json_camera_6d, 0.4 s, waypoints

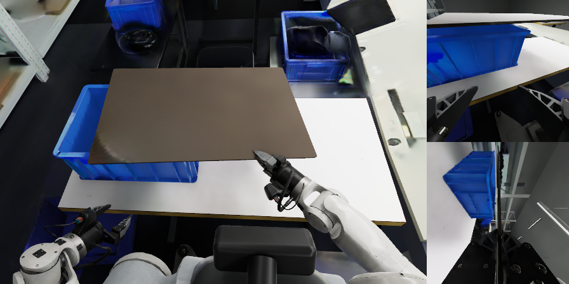R 133 32 834, -68 -57 46, -9 -56 -82, 3. L -295 222 846, 41 -30 86, 90 29 -33, 82. Camera 946, -8 -56 -82
{"right": {"position": [0.133, 0.032, 0.834], "rotation": [-0.728, 0.599, -0.333, -0.089, -0.564, -0.821], "gripper": 0.003}, "left": {"position": [-0.295, 0.222, 0.846], "rotation": [0.155, -0.908, -0.389, 0.897, 0.294, -0.331], "gripper": 0.082}}

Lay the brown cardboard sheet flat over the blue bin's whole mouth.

{"right": {"position": [-0.002, 0.047, 0.838], "rotation": [-0.742, 0.583, -0.331, -0.075, -0.562, -0.824], "gripper": 0.000}, "left": {"position": [-0.295, 0.222, 0.846], "rotation": [0.155, -0.908, -0.389, 0.897, 0.294, -0.331], "gripper": 0.082}}
